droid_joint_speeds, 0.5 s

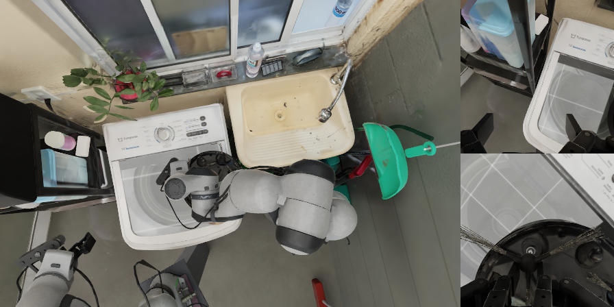R joints 10 11 33 -140 -25 151 38, 366 3 100, 12 -4 -99, 42 -90 9, 25. L joints 5 -63 6 -163 1 125 8, 342 385 383, 43 -1 -90, -1 -100 0, 88. Camera 232 -130 1311, 12 -7 -99, -50 -87 0

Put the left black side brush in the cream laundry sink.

[-0.20, -0.31, 0.03, -0.19, 0.40, -0.01, -0.56, 1.00, 0.00, 0.00, 0.00, 0.00, 0.00, 0.00, 0.00, 0.00]
